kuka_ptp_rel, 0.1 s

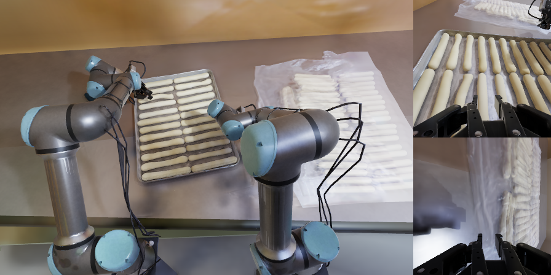R joints 104 -65 110 -118 -135 -156, 493 -244 66, -3 -74 -67, -2 -67 74, 26. L joints 93 -43 69 -117 -132 -98, 767 307 93, 5 -67 -74, -98 -16 8, 33. Camera -162 19 1040, 56 0 -83, -4 -100 -3

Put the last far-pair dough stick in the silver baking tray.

R: PTP_REL {A1 -0.61, A2 -1.56, A3 -0.61, A4 1.14, A5 1.79, A6 -0.93}
R: GRIP(25.9)
L: PTP_REL {A1 0.00, A2 -0.61, A3 -0.76, A4 1.37, A5 0.00, A6 0.01}
L: GRIP(33.0)
